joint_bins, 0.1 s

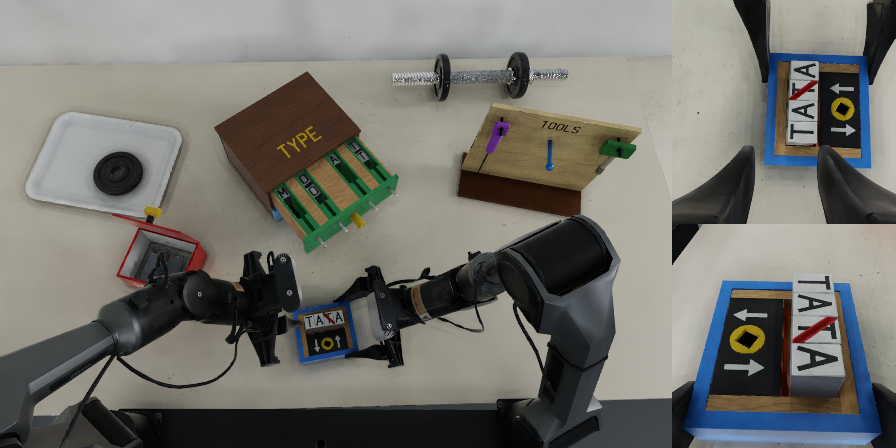R joints 26 116 -28 -78 -56 6, 161 -34 20, -14 81 -57, 99 17 0, 88. L joints -40 82 -33 -47 26 78, 174 58 97, 10 -51 -85, -98 -18 0, 35. Camera -1 -4 865, 38 -2 -92, -3 -100 1

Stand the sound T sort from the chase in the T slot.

128 128 128 128 128 128 185 127 129 129 126 127 131 89
